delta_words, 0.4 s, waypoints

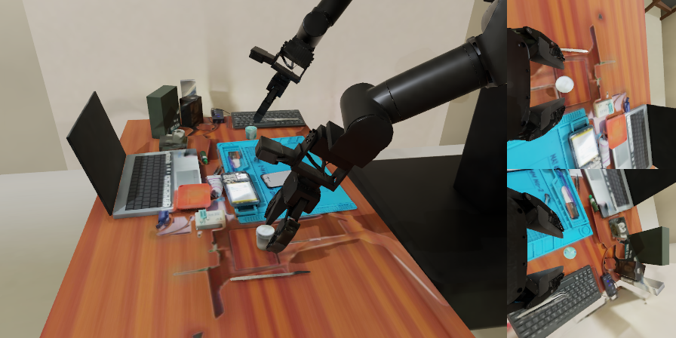R 12 479 1224, -48 87 13, 25 0 97, 69. L 25 533 662, -50 87 -1, -1 0 100, 70. Camera 555, 0 48 88, 100 1 0

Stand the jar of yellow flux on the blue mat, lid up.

R right 0 tipaway 0 close 1 L left 3 down 2 away 2 tipaway 0 close 50
